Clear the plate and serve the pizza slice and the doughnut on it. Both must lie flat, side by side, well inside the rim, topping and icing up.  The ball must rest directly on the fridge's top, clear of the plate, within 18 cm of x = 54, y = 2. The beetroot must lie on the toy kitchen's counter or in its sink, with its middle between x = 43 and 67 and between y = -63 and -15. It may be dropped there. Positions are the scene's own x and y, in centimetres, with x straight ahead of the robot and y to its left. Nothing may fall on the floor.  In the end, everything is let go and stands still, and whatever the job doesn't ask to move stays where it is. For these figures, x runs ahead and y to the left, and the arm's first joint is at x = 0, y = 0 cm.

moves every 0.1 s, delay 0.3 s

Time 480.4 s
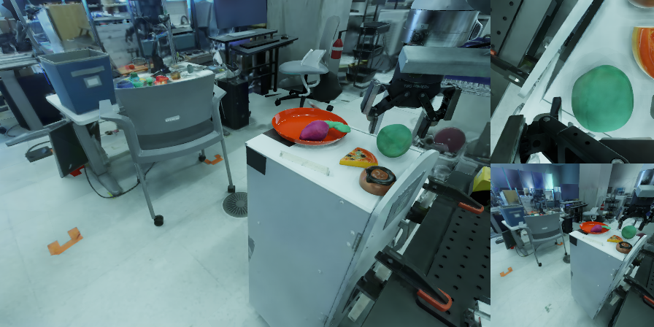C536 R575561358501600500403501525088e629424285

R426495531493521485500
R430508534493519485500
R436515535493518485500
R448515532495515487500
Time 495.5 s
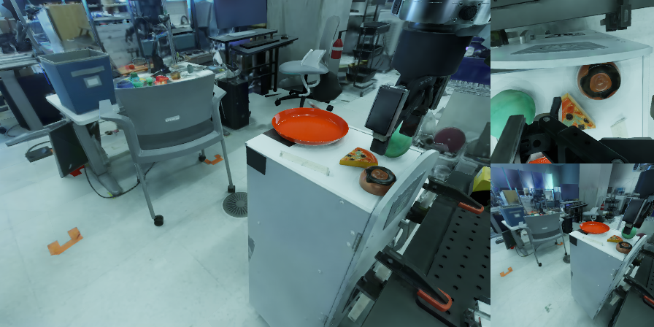C536 R559555332499600500420500440088e633421270

hold
hold
hold
R499513498
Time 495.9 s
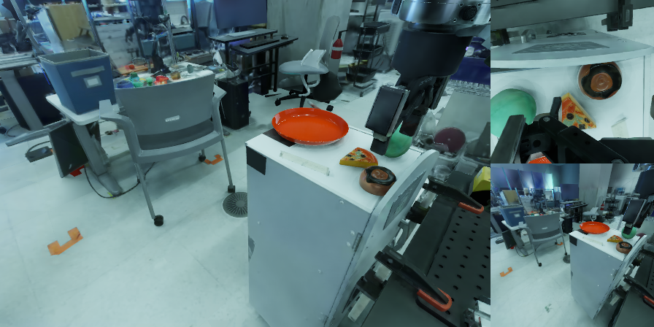C536 R559555332500600501420500440088e633421270

R498524496
R498525495
R500530495
R500528497
R501526498
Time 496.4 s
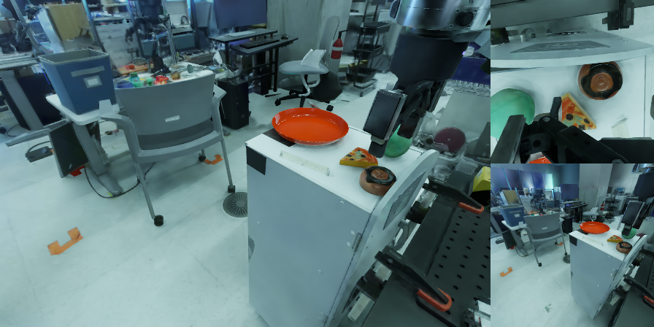C536 R558558332500600501420501440088e631421272

R501523498
R502519498
R503516499
R503514500
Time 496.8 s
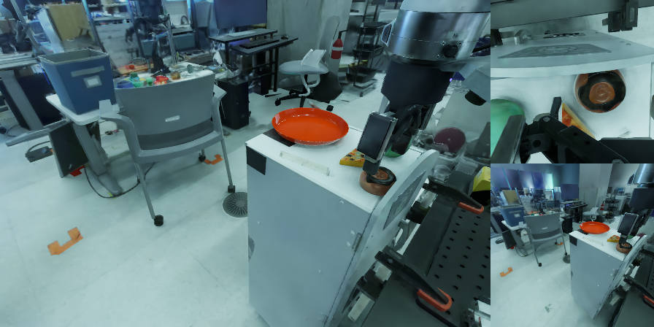C536 R558565331500600501420501440088e628422277

R504514500
R504514500
R505514501
R505511501
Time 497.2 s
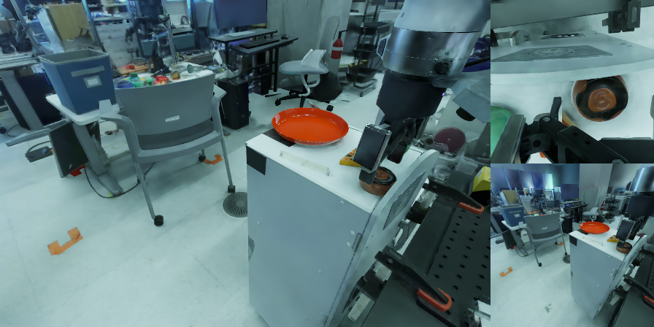C536 R557568331500600501420500440088e626423280

R505508501
R505505502
R505504502
R505503502500501500460
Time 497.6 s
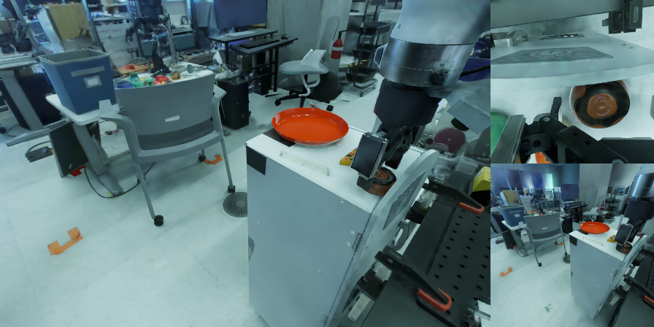C536 R557571330500600501420500439088e625424282

R505503502500501500460
R505503502500500500460
R504503501500500500460
R503502501500500500460
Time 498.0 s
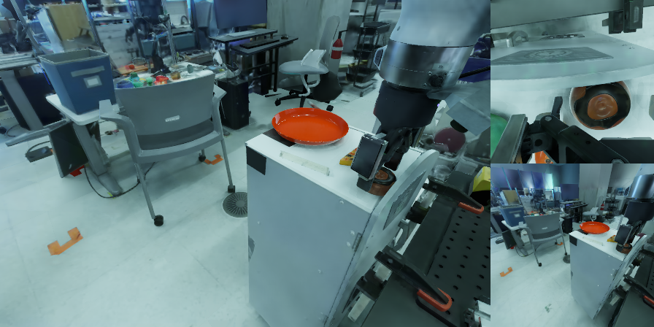C536 R557571331500600501420500440076e625424282

R502501500500500500460
R502501500499500500460
R502501500499500500460
R502501500
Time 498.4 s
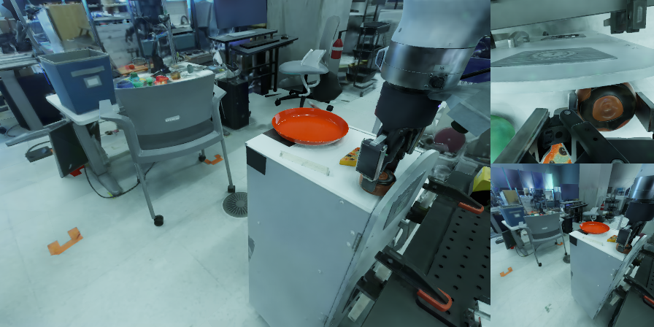C536 R558571331500600501420500440060e625424282

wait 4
R501501498
R501501498
R501501498
R501501498
R501501498
R501501498
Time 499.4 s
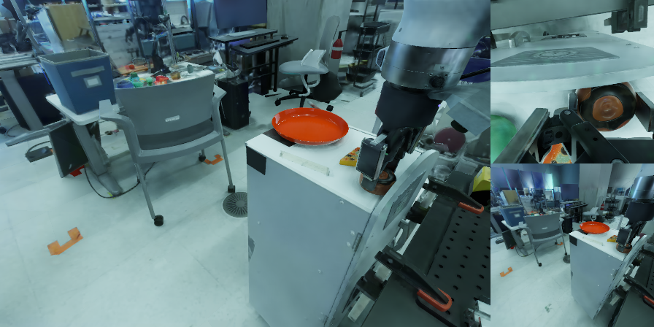C536 R558571331500600501420500440060e625424283

R501501498
R499491500
R498482501
R494469510
R490457520500498500490
R484457532
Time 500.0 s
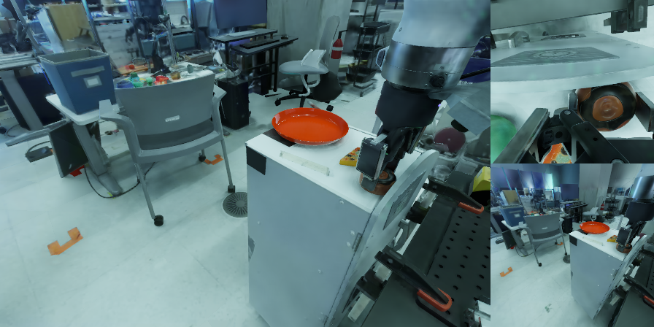C536 R558571331499600500420499440060e625424282

R481462539501497500490
R480471538
R479481540
R476489543500497498490
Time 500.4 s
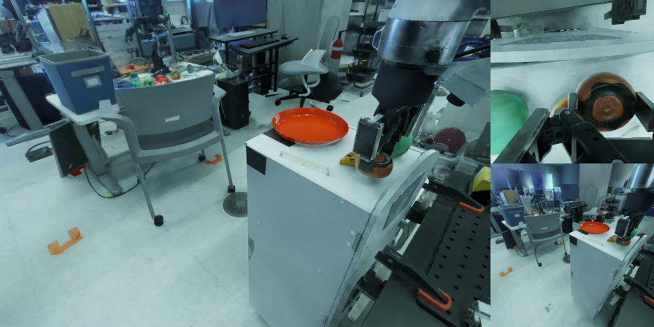C536 R557564337499600500420499440060e626424281

R475494546500497498490
R473496548499496498490
R473497549499496498490
R473496549500497498490
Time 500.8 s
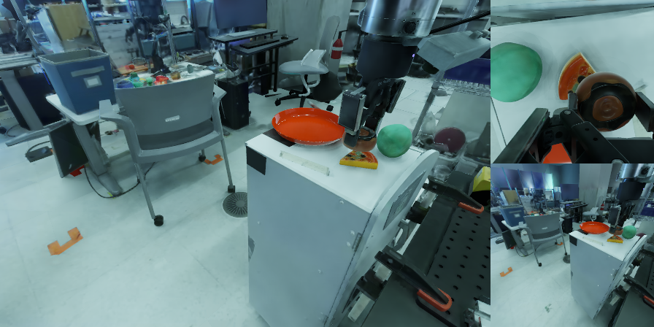C536 R552559350498600501421499439060e625425286

R472496550500497498490
R472495550500497498490
R472495549500496497490
R472498550500496497490
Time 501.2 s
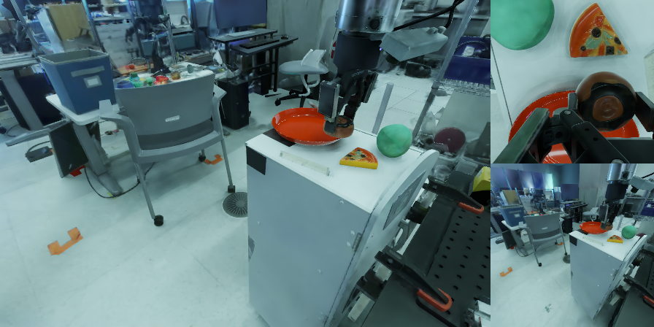C536 R546560363498600500422498437060e620430296

R473500549500497498490
R474502545500497498490
R479501536500497498490
R483506526500498498490
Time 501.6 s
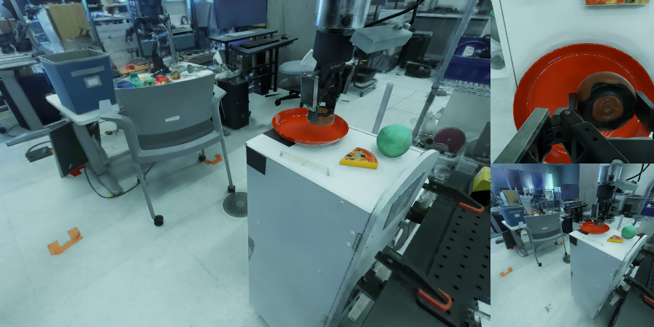C536 R540560377498600500424498435060e616435305

R486509518501498498490
R488510513501498497490
R489509510501498497490
R490506509
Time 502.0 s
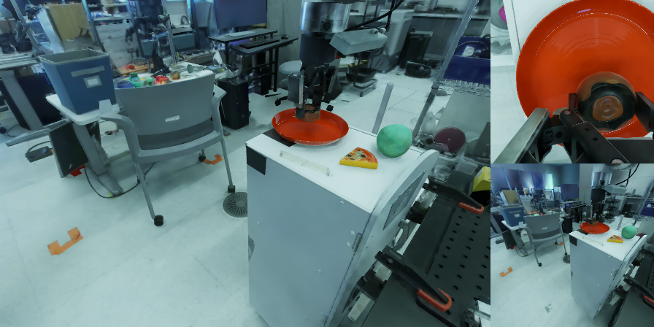C536 R537564385497600499424498435060e612441311

R490503509
R490501508
R490500508
R490501508502499499490
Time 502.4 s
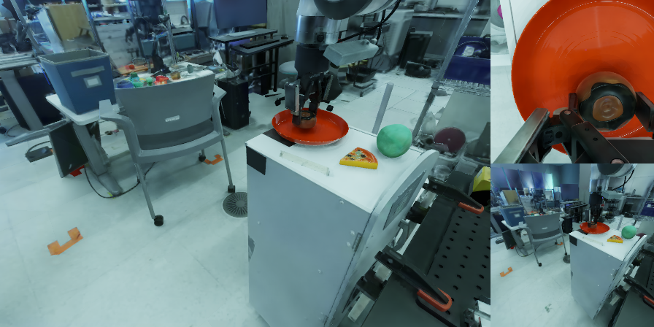C536 R536569387499600498425498434060e610445314

R490500507502498499490
R491499506502498499490
R491499505502498499490
R492499505502499499490
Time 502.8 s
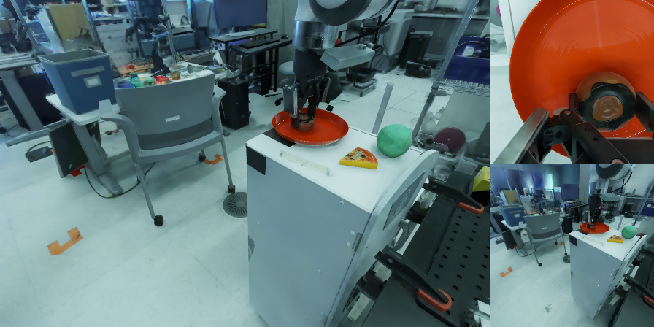C536 R536570388499600498425498434060e610446316

R492499504
R492499504
R493499503
R494499502
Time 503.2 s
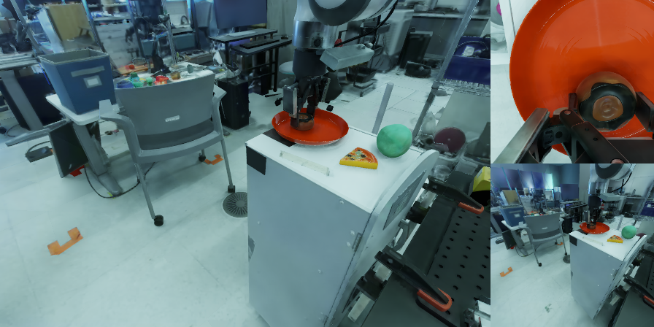C536 R535570388498600498425498434060e609446316

R496498501
R498498500
hold
R501498499
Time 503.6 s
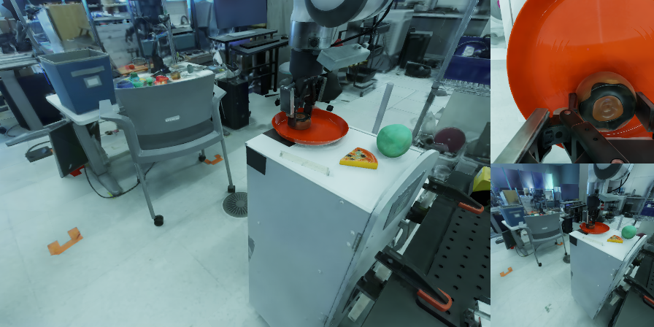C536 R534570389499600500426499433060e609447316

R501498499
R501498499
R502498499
R501498499
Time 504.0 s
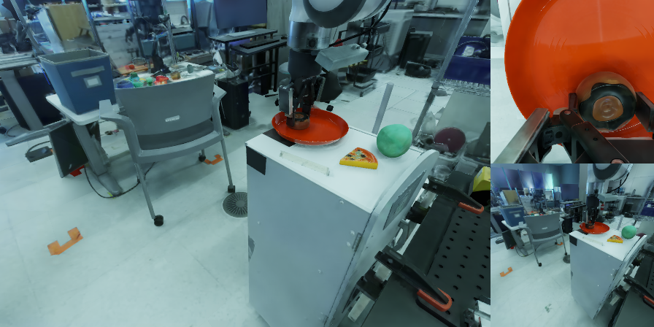C536 R533570389499600500426499433060e608448316

R501498499
R501498499
hold
hold
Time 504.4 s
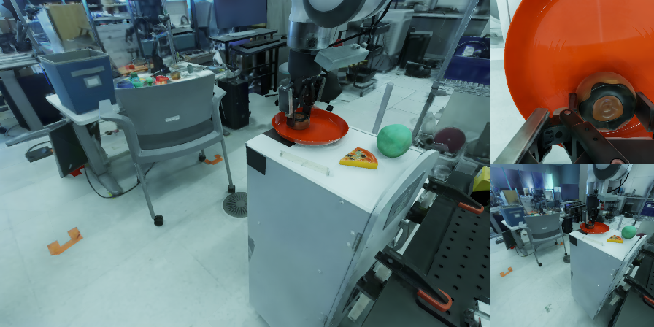C536 R533570389499600500425499433060e608448316

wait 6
R501498500500500500528
R501498499500500500528
R501498499500500500528
R501498499500500500522
R501489499500499500513
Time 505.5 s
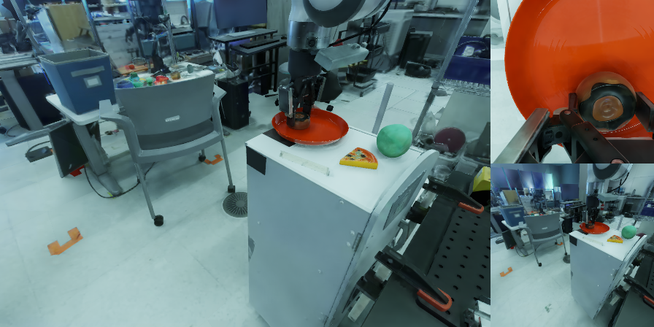C536 R533570389499600500425499433066e608447316

R501480499500498500500
R506467490500492500500
R511457481500486500500
R525462459500478500500
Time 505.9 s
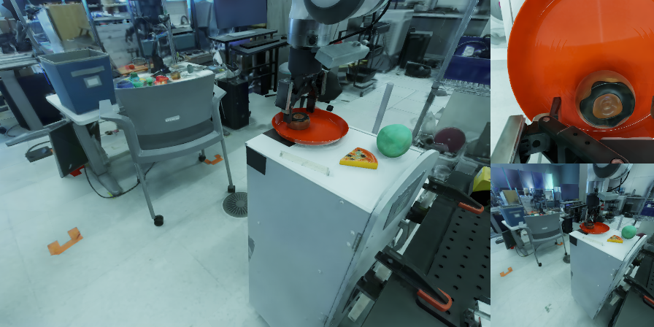C536 R534568389500600500425500433088e609446315

R539470441499473501500
R549484429499472501500
R553493425499472502500
R548498430500474503500
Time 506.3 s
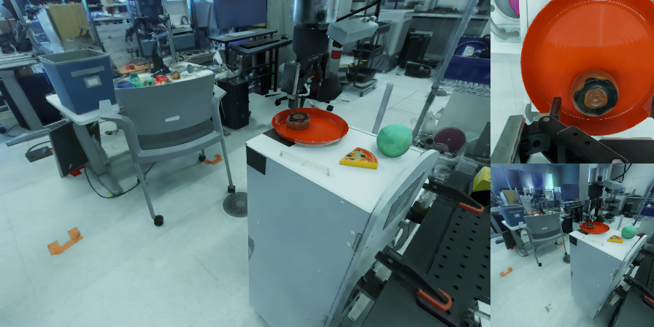C536 R537557382501600501437501422088e614439308

R543499437500476504500
R535499449501480504500
R529498459501483505500
R518497475501489505500
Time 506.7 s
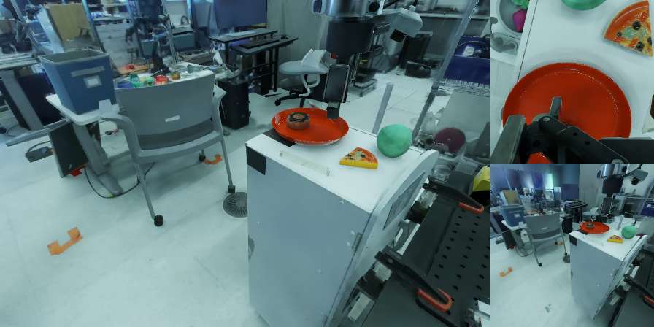C536 R551555362504600499459500409088e622428294

R509497487501493505500
R501497497501496505500
R497498501501497505500
R495499502501498505500
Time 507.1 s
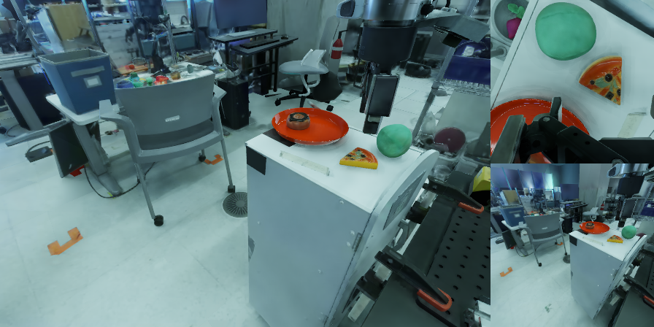C536 R559555352504600499470500405088e627424285

R494500502501498505500
R496499502501498504500
R498499501
hold
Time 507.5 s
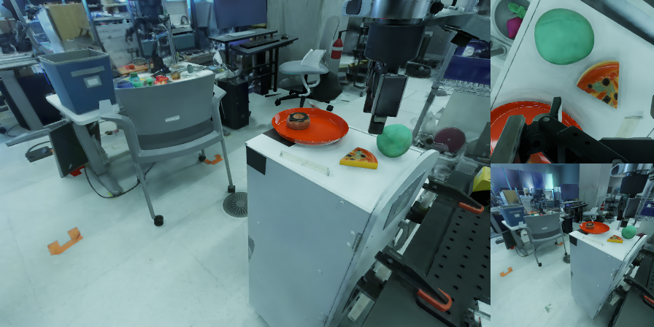C536 R559555352502600500471500404088e628424283

hold
hold
hold
hold
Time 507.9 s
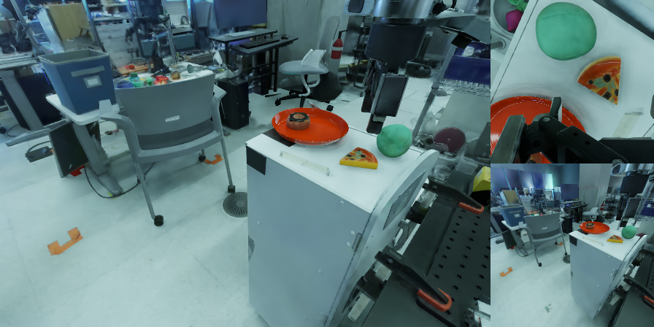C536 R558555352500600500473500404088e628423282

hold
R500510499
R501519499
R501529498
R500535499
R499534501
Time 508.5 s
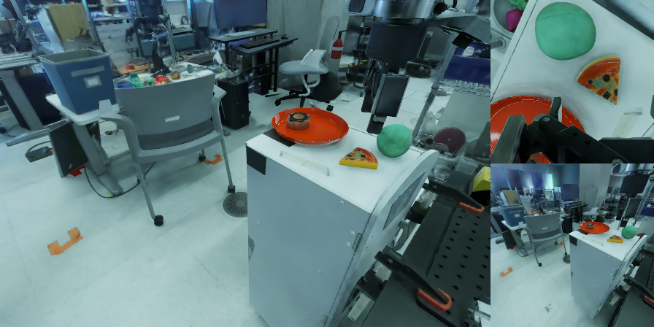C536 R558556352499600501473500404088e628424283

R499531504
R499527505
R499523506
R499520506
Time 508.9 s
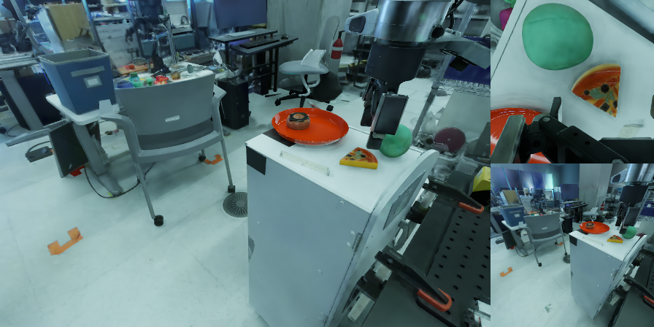C536 R559563350498600500474499403088e626425286

R499517505
R499516505
R499516505
R499516505
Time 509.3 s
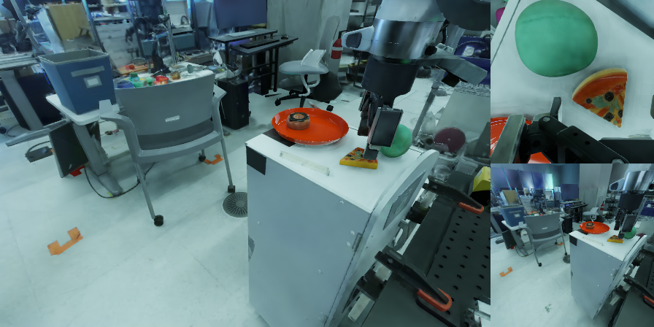C536 R559568350498600499474499403088e625426290

R499515505
R499513504
R498510504
R498508504
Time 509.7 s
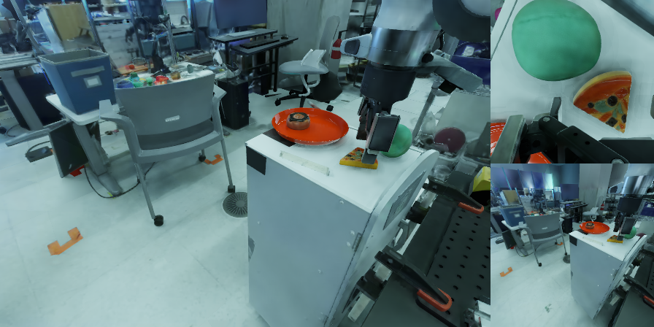C536 R559570350498600500474499403088e624427292

R498507504
R498507504501501498460
R498507504500501499460
R497505503500501499460
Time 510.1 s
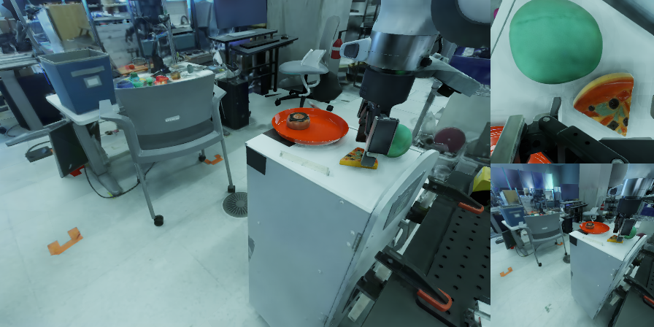C536 R559571350498600500474499403088e623427293

R496503503500501500460
R497501502500500500460
R498499501500500500460
R500500499500500500460
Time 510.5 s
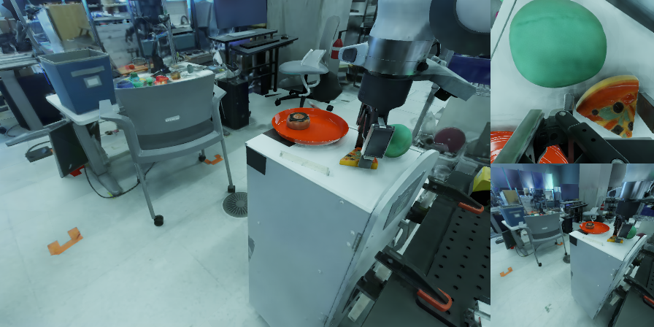C536 R559573351499600500473500404057e623428294

R501499499500500500460
R501499499500500500460
hold
hold
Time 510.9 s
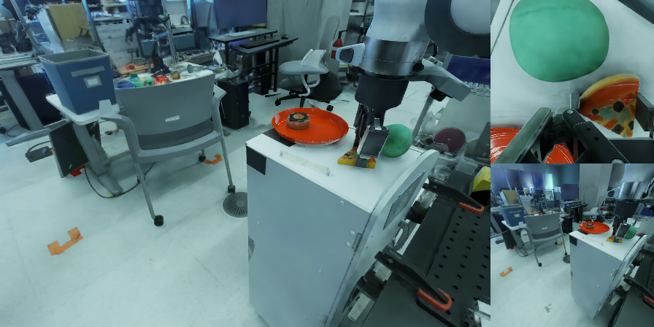C536 R558573352499600500473500404056e622428295

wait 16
R501491499
R501482500
R498469503
R497458506
R491460518
R485466529
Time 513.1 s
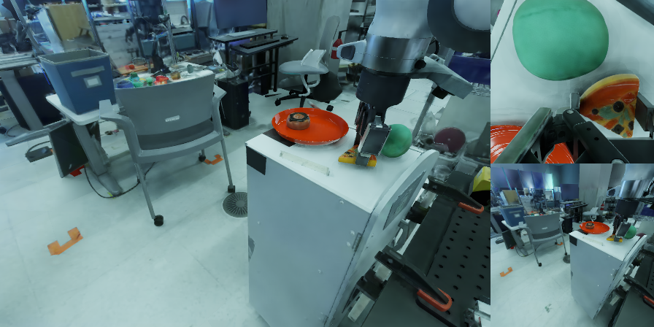C536 R558570352499600501472501404056e623427292

R483477532497498500490
R480489537497498500490
R477499542496498500490
R476506544496498499490
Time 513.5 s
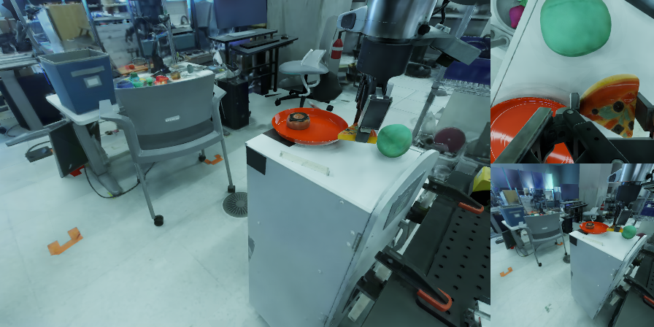C536 R556558357499600503471503404056e625426289

R475515547496497499490
R476521548497497499490
R477523545497497499490
R483521535497497498490
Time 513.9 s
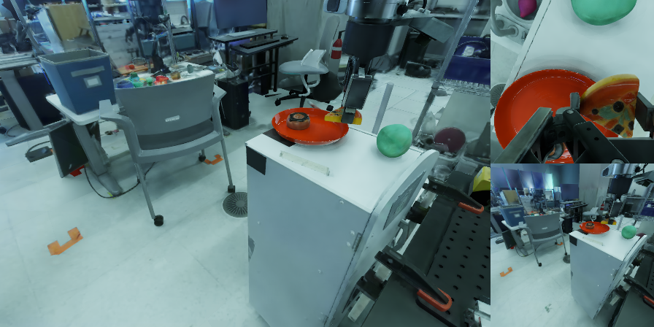C536 R550556367498600503471502404056e623428294

R488524525497497498490
R492525517498497498490
R495526512498497498490
R496525511499497498490
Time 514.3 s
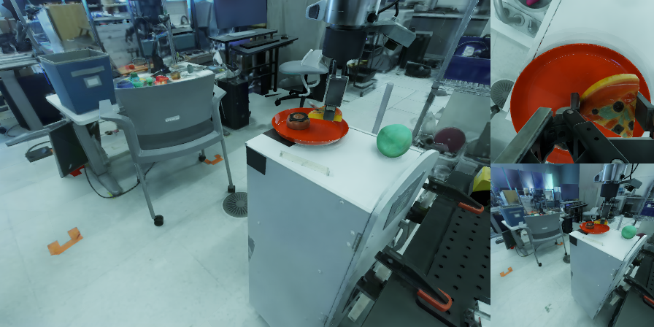C536 R546559375498600502471501404056e619433302

R495523511
R494520511
R493519511
R494519511
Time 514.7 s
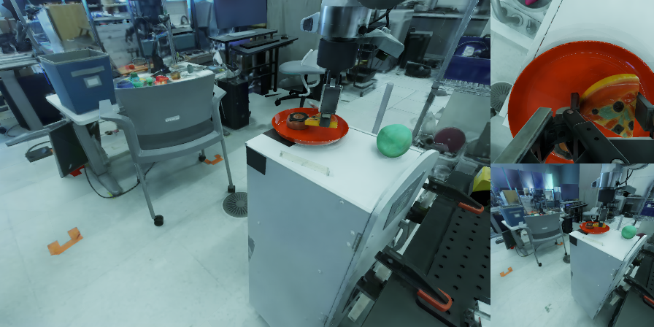C536 R546564377499600500472500404056e618436306

R494519512
R494518511
R494515511
R494512510
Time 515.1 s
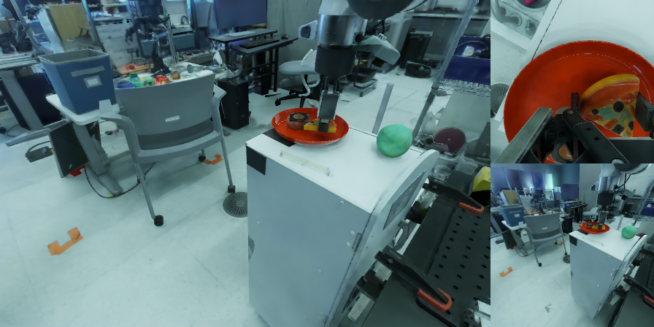C536 R545568377500600499472499404056e616437308

R495510510
R495510510
R495510510
R496509508
